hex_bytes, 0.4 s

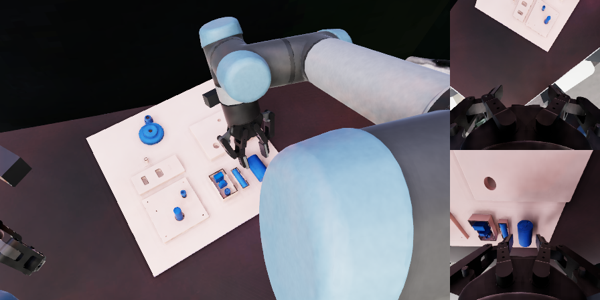R 68 697 368, 27 87 -42, 84 1 54, 44. L -280 464 112, 0 100 -3, 87 -2 -49, 85. Camera 753, 0 88 48, 100 0 0

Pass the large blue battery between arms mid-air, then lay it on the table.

83980D83C8008008007B2800800800800800800003
